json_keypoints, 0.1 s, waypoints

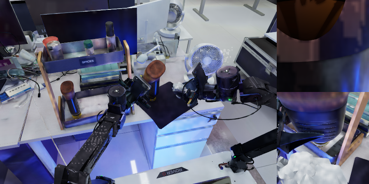R 192 -41 380, 68 65 -34, 70 -72 1, 44. L 305 67 329, 66 -75 0, -66 -59 -47, 56. Camera -286 236 867, 71 -17 -69, -24 -97 0
{"right": {"points": [110.5, -119.2, 420.6, 169.6, -18.0, 379.6, 214.1, -64.0, 380.0]}, "left": {"points": [225.7, 156.5, 328.7, 279.8, 44.2, 310.8, 330.4, 88.9, 346.4]}}

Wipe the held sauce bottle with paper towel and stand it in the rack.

{"right": {"points": [84.4, -147.5, 400.6, 159.2, -62.0, 360.7, 173.0, -76.4, 360.7]}, "left": {"points": [226.2, 157.6, 329.0, 305.4, 67.4, 311.6, 314.5, 76.0, 345.0]}}
